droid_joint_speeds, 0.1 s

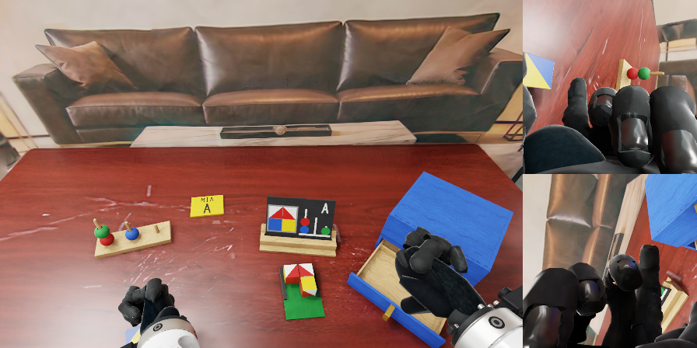R joints -70 -8 25 -131 -128 8 33, 409 -297 212, 54 -73 -43, -83 -54 -14, 45, tips -61 -128 167, -33 -177 166, -30 -151 102, -14 -149 95, -3 -130 70. L joints 90 -66 -43 -108 136 -4 -77, 349 236 60, -12 69 -71, 99 17 0, 47, tips -37 128 203, -18 176 195, -1 133 118, 2 131 100, 14 126 83. Camera 165 -9 616, 73 1 -68, 1 -100 0

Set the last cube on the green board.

[0.00, 0.00, 0.00, 0.00, 0.00, 0.00, 0.00, 0.50, 0.000, 0.000, 0.000, 0.000, 0.000, 0.000, 0.000, 0.000, 0.000, 0.000, 0.000, 0.000, 0.000, 0.000, 0.000, 0.01, -0.04, 0.02, 0.20, 0.06, 0.14, 0.13, 0.46, 0.000, 0.000, 0.000, 0.000, 0.000, 0.000, 0.000, 0.000, 0.000, 0.000, 0.000, 0.000, 0.000, 0.000, 0.000]
